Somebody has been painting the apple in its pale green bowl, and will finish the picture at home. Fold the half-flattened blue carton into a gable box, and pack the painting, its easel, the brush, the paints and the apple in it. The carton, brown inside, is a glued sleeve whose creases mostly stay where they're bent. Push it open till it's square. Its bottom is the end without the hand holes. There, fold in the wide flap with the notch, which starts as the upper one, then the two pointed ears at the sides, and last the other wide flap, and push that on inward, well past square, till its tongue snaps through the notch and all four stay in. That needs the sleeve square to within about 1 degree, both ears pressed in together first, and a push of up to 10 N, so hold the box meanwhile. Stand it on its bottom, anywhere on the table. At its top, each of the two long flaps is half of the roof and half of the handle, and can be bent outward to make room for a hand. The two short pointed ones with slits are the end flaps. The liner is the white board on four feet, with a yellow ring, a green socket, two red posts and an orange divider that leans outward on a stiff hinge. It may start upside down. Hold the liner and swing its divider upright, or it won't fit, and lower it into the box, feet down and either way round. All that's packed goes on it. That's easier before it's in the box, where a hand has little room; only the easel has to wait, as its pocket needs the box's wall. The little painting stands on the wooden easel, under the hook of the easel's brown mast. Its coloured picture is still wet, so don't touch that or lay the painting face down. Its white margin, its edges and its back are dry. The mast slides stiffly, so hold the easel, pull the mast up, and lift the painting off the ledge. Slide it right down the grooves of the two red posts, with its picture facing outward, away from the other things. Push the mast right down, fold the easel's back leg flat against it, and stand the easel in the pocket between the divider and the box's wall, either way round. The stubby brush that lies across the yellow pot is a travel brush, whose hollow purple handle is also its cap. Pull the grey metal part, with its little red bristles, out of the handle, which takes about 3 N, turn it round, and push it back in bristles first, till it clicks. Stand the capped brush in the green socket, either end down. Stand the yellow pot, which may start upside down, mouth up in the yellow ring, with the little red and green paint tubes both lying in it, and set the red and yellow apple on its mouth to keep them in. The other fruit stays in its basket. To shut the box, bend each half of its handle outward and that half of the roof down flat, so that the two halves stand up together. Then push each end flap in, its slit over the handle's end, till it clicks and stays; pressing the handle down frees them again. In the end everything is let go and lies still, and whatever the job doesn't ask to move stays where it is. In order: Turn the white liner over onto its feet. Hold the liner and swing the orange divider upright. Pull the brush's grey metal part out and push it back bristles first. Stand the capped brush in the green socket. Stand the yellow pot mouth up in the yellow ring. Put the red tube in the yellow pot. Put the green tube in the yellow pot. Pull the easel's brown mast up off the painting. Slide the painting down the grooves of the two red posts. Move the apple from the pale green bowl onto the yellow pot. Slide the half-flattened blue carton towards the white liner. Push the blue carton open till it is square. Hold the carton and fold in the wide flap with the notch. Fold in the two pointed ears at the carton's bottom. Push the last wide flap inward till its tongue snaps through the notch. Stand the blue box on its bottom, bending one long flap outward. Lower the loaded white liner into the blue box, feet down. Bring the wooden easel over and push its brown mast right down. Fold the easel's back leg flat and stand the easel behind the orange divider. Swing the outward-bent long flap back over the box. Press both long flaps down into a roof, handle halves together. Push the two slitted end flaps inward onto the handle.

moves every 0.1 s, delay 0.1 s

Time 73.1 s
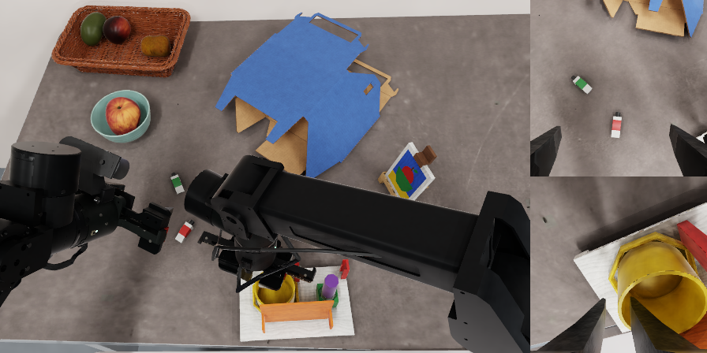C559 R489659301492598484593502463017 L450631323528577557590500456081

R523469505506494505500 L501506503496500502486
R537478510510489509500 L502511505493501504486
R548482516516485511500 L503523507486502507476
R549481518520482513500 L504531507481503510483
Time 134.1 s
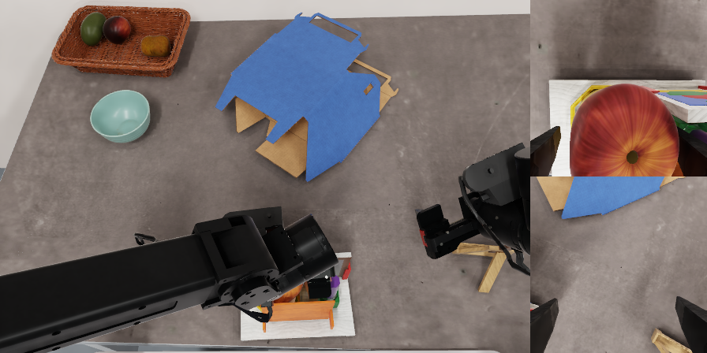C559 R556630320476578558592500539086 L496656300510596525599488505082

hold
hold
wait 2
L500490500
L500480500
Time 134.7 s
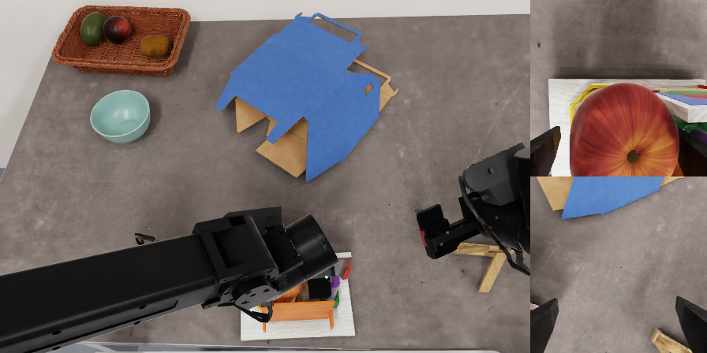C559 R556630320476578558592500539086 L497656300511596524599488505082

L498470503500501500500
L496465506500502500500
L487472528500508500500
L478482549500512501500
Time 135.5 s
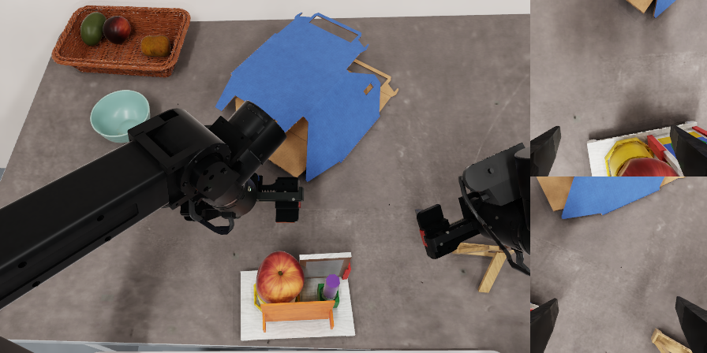C559 R556630320476578558592500539086 L486642329518596523598485486078

L482502564507519498485
L482504564509519498490
L482506563510519498487
L482507564511519499491
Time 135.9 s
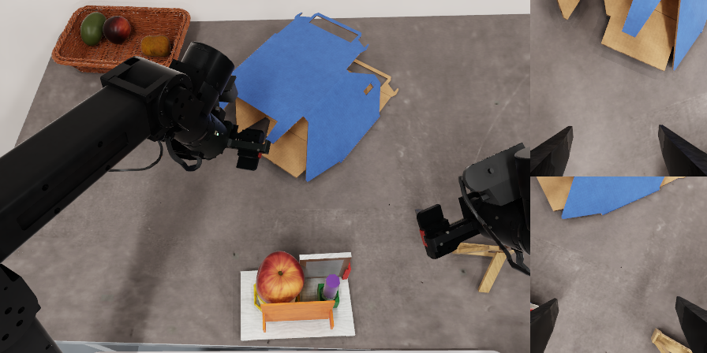C559 R556630320476578558592500539086 L477644354525593527593485466060

L483510564513518500486
L483512564514518501490
L486513557513516501493
L488513550512514501500
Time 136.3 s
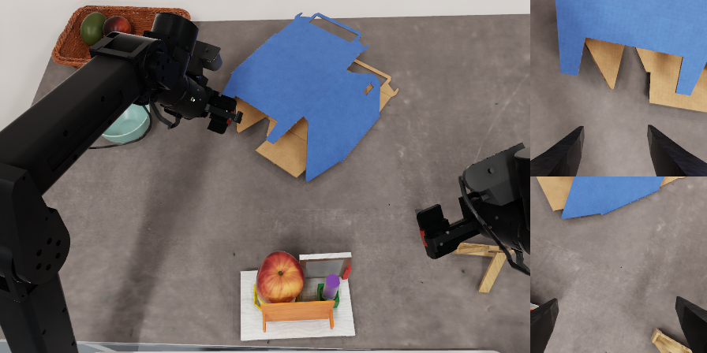C559 R556630320476578558592500539086 L469649378529589535585493447045

L493511537509511501500
L496508528508509501500
L501503514505506500500
L503500506502504499500
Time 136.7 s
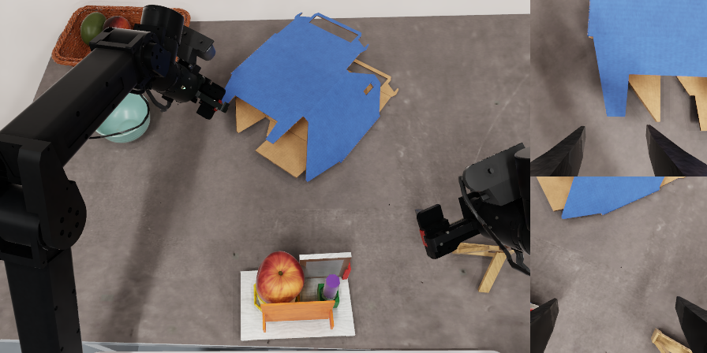C559 R556630320476578558592500539086 L465653388531586540579500439045

L504499502501502498500
L504501501
L503502501
L503501501
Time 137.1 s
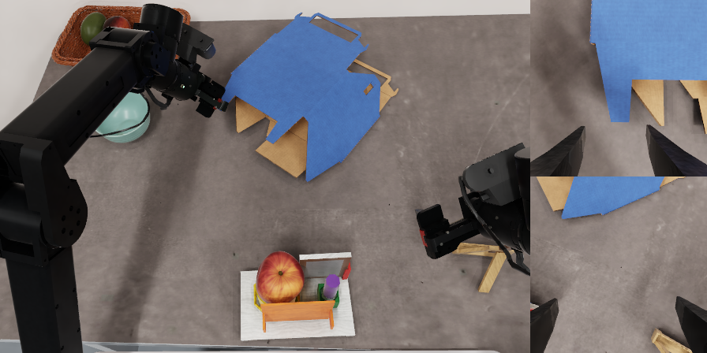C559 R556630320476578558592500539086 L466652389532586541579500438045

L502501500
hold
hold
hold
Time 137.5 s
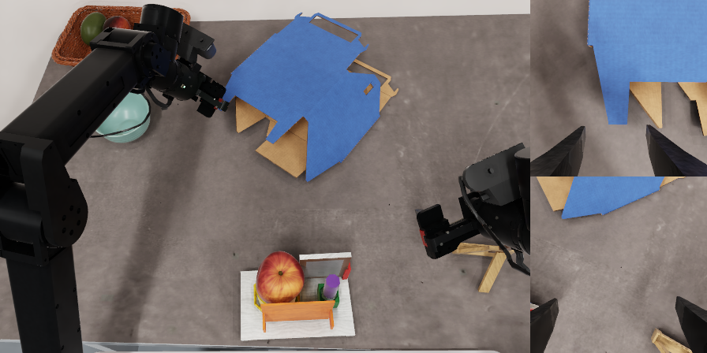C559 R556630320476578558592500539086 L466653389533585541578500438045

hold
L504509504
L507515508
L509517509
L506508506
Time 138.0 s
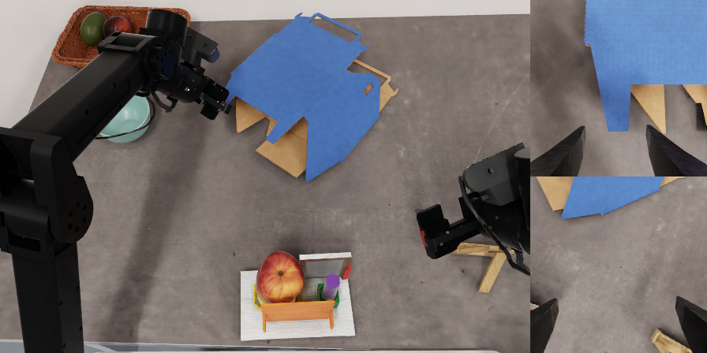C559 R556630320476578558592500539086 L468658391533586539578499437045

L504504506
L503504506
L504507506
L504506505
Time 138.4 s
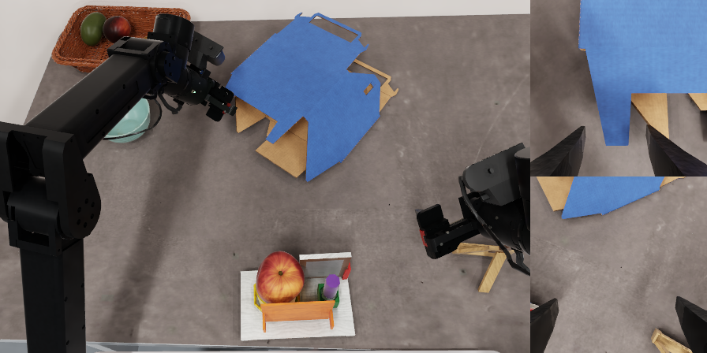C559 R556630320476578558592500539086 L469661392533586540578499437045

L504505505
L503505505
L502505505
L502504504
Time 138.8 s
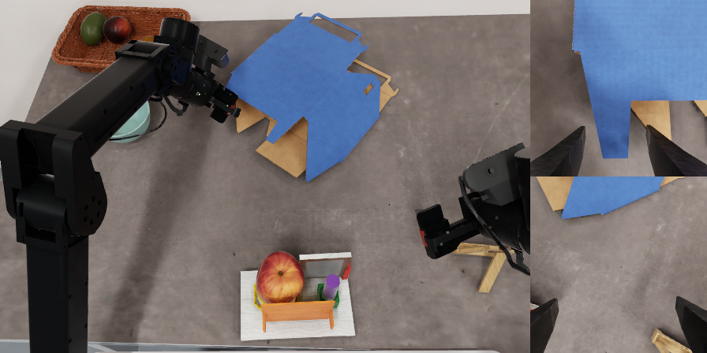C559 R556630320476578558592500539086 L470663393534586540578499437045

L501500503501500500471
L500499502501500500471
L500499502500500500483
L500498502500500500492
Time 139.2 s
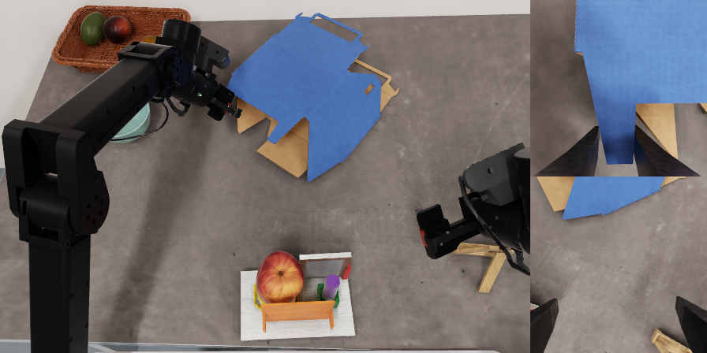C559 R556630320476578558592500539086 L471664394534585540578499437024

L500499501500500500492
L500499500500500500492
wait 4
L504499491500494500490
L508499481500488500490
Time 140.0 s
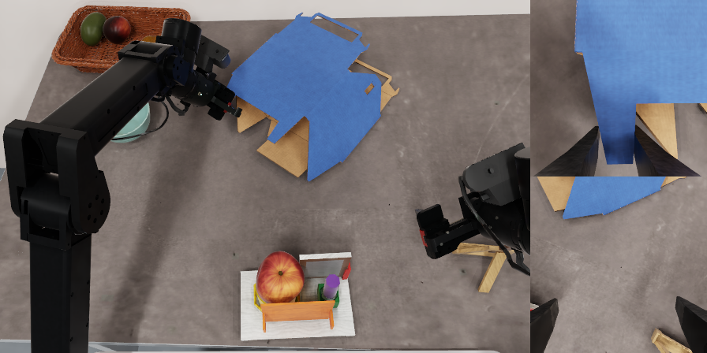C559 R556630320476578558592500539086 L470664393533586540579499438024

L513499476501485500490
L514498477501484500490
L511498479501483500490
L510497479501483500490
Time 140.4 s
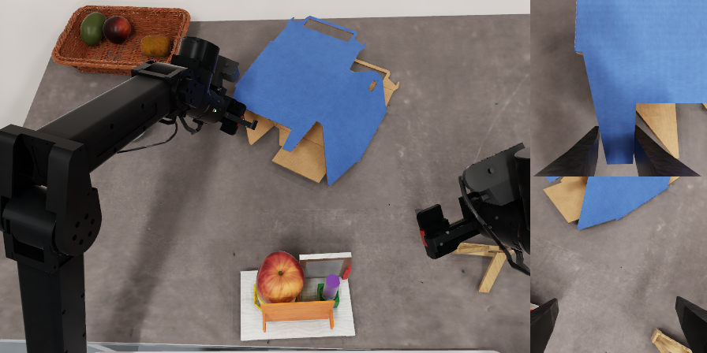C559 R556630320476578558592500539086 L476664383525586544588499453024

L509497479502482500490
L509497478502482500490
L508497479502482500490
L507497479502482500490
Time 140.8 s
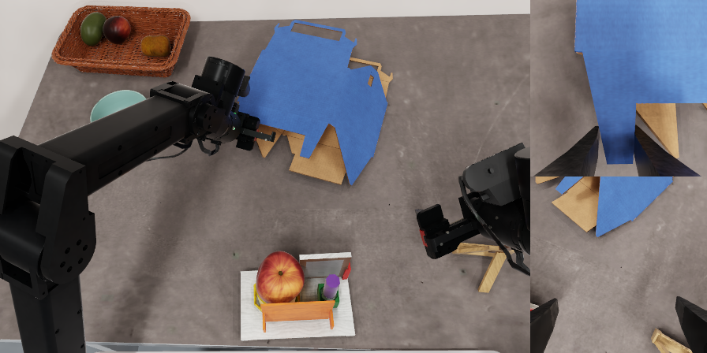C559 R556630320476578558592500539086 L480664373516586548596499471024

L507497479502481500490
L507497479502481500490
L506498478502481500490
L505498477501481501490
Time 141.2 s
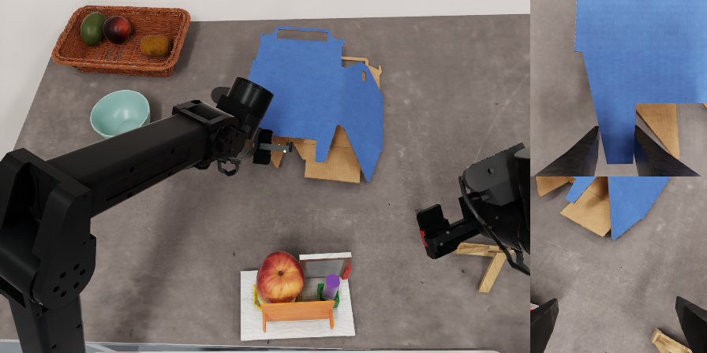C559 R556630320476578558592500539086 L485664364506586551599499490024

L505498476501481501490
L505497476501481501490
L504497476502481502490
L504497476502481502490
